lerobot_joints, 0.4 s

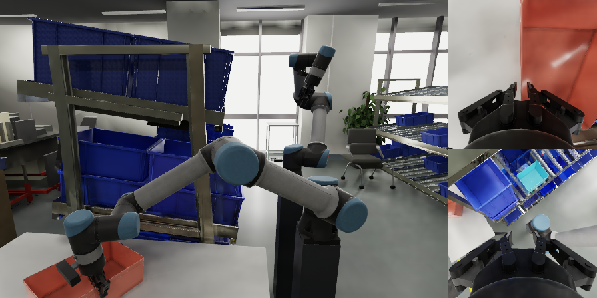R joints -106 -130 93 -49 -112 110, -5 -166 655, 35 -16 -92, -56 -83 -7, 50. L joints -166 -27 56 -116 -101 -43, 765 581 81, 0 -21 -98, 84 -53 11, 25. Camera 304 1259 718, 8 -97 -22, -100 -8 0
{"right_j1.pos": -106.1, "right_j2.pos": -129.8, "right_j3.pos": 92.9, "right_j4.pos": -49.5, "right_j5.pos": -112.1, "right_j6.pos": 109.7, "right_grip.pos": 59, "left_j1.pos": -165.7, "left_j2.pos": -26.5, "left_j3.pos": 55.7, "left_j4.pos": -116.2, "left_j5.pos": -101.3, "left_j6.pos": -43.0, "left_grip.pos": 30}

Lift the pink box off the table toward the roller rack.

{"right_j1.pos": -106.1, "right_j2.pos": -129.8, "right_j3.pos": 92.9, "right_j4.pos": -49.5, "right_j5.pos": -112.1, "right_j6.pos": 109.7, "right_grip.pos": 59, "left_j1.pos": -165.7, "left_j2.pos": -26.3, "left_j3.pos": 55.8, "left_j4.pos": -116.3, "left_j5.pos": -101.3, "left_j6.pos": -43.2, "left_grip.pos": 1}
